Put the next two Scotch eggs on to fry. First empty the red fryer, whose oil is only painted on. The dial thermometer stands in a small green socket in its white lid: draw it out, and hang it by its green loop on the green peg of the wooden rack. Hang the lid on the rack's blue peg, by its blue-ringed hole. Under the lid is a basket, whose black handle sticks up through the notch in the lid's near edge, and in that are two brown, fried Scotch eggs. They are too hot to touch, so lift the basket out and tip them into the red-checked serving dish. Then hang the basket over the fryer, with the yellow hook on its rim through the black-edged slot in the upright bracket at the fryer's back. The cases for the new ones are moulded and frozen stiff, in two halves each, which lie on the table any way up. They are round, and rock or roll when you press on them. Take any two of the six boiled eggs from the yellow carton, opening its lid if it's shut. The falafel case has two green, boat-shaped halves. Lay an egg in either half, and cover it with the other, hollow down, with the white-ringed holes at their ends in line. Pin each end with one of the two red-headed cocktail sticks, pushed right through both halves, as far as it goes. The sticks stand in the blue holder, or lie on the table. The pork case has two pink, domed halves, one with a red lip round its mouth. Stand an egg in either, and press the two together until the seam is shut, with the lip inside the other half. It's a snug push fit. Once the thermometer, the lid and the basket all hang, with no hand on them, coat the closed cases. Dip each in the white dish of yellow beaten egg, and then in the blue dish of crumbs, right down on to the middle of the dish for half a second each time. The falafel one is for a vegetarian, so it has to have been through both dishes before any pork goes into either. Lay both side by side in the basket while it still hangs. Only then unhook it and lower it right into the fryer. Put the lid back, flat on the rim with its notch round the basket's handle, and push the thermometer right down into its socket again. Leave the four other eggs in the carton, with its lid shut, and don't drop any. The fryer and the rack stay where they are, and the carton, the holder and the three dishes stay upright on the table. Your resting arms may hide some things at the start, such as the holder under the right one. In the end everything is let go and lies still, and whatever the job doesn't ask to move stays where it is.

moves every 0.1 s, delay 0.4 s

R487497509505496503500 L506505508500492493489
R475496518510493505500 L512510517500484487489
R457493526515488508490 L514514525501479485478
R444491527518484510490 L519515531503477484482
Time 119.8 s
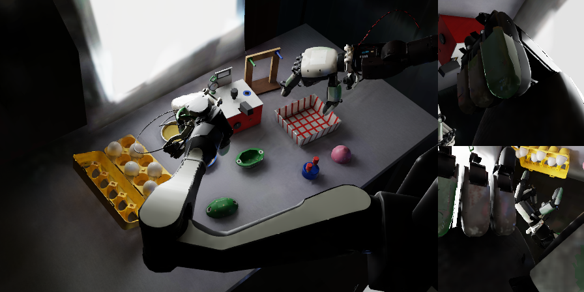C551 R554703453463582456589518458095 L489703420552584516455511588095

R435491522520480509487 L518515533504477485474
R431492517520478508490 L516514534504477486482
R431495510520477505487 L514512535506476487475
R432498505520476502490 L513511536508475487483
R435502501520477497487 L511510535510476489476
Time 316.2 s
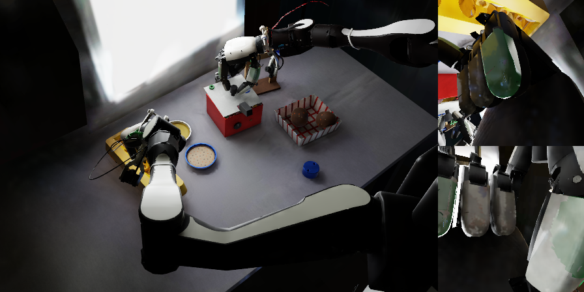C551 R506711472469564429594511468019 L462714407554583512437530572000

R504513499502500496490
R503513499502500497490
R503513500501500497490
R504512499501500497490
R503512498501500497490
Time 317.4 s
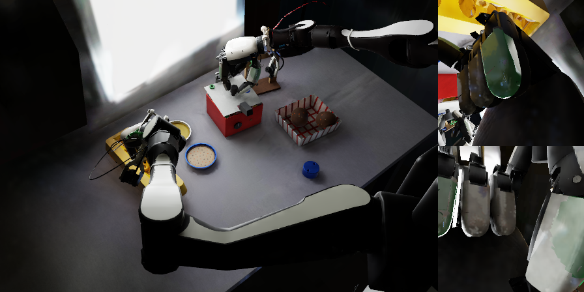C551 R506712473469565430594512468019 L462714407554583512437530572000

R502500501
R502506503
R502508503
R502508503
R501509503501501499490
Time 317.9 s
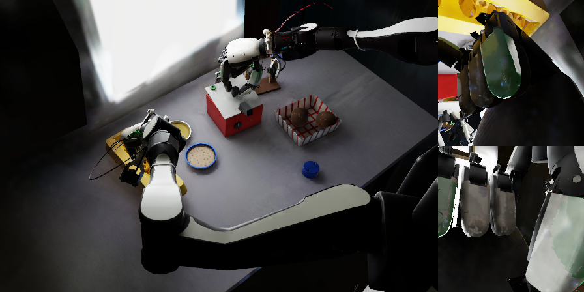C551 R507711470468568434594516470019 L462714407554583512437530572000

R501509502
R500510501
R500509500
R501507500
R501507499
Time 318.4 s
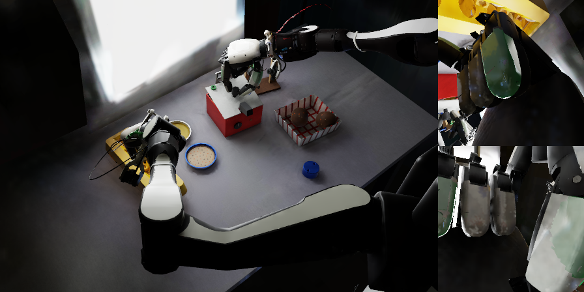C551 R507712472466567434594516469019 L462714407554583512437530572000

R501506499
R501506499
R501506500
R501506500
R501506500
R501506500
R501506499
R501506499
R501507499
R501506500
R501506500
R501506500
R501506500
R501506499
R501506499
R501506499
R501506500
R501506500
R501506499
R501505499
R501505499
R501505499
R501503499502499498514
R501502499502499498508
R501500500501500499526
R501497499500500500524
R501497499500500500518
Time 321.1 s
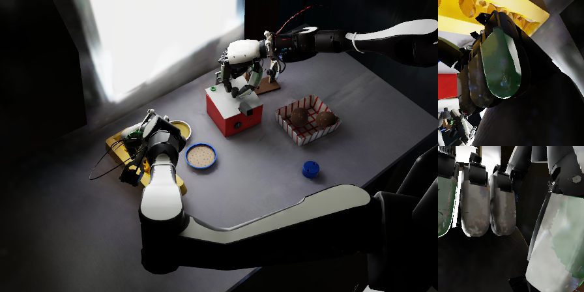C551 R507713472466567434594516469019 L462714407554583512437530572000

R500497500500500500512
R502485499500500500508
R503472498500500501506
R505463509508493502507
R508462522516487501506
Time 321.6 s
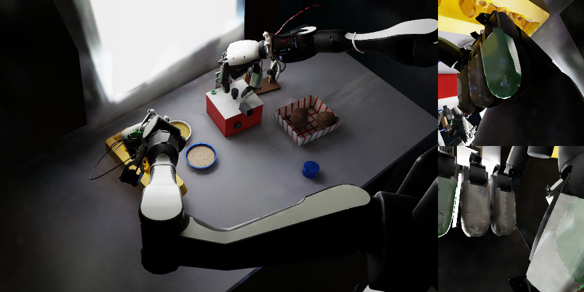C551 R507714472468570436594515470035 L462714407554583512437530572000

R512470530520484499507
R514478533522482498507
R516489533522481496508
R516497530521481495507
R515505528521480495508
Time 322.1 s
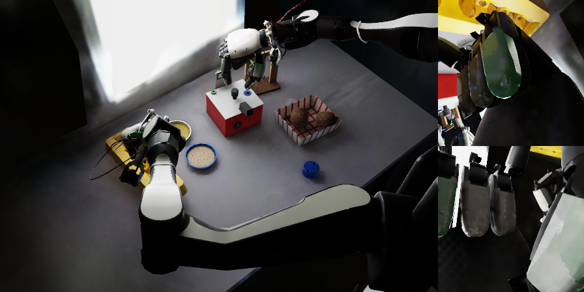C551 R510702475480581445598516489039 L462714407554583512437530572000

R514510527521480496507
R512510521516484497507
R510508514511487497506
R505505507506493498506
R502502501501498499505
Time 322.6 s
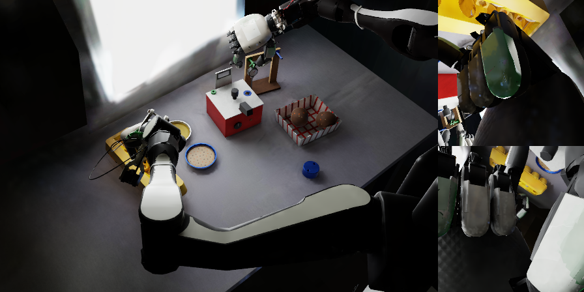C551 R518702492501598482596504529043 L462714407554583512437530572000

R500500499499500500505
R500499500499500500505
R501499501500500500505
hold
hold
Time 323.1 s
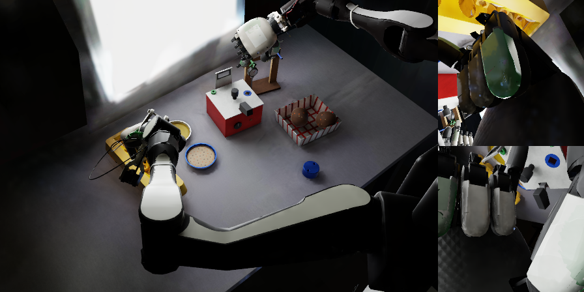C551 R521705495506600493591497541045 L462714407554583512437530572000

R501511502499501501500
R501524504
R503531504
R504531503
R501518500499501500460
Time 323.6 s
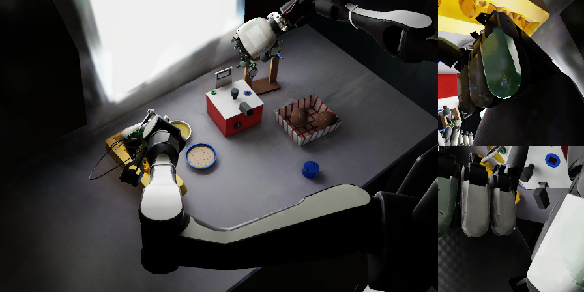C551 R520705495504600493591499541045 L462714407554583512437530572000

R500508498499501500460
R500501499500500500466
R500499500500500500477
R500499500500500500477
R500499500499500500477
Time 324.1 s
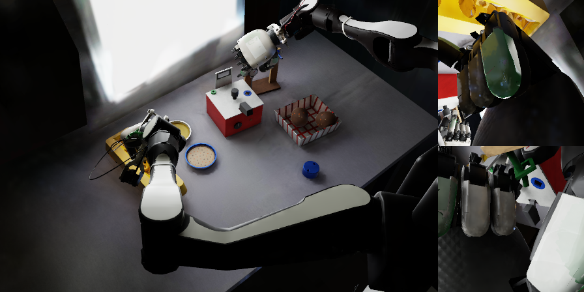C551 R522716497505600493592498540028 L462714407554583512437530572000

R501496497
R500493493
R502492490
R505493489
R508495486
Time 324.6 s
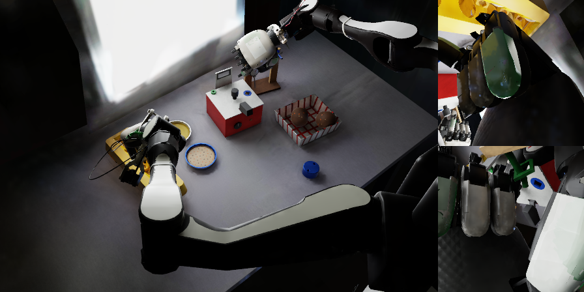C551 R522716497506600493592498540028 L462714407554583512437530572000

R510495482
R509496488
R507497497
R504498502
R503498503
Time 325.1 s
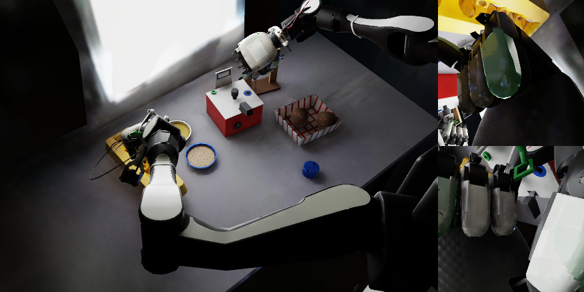C551 R522714490505600492591499541028 L462714407554583512437530572000

R502499502
R502499502
R502499502
R502499502
R502499503
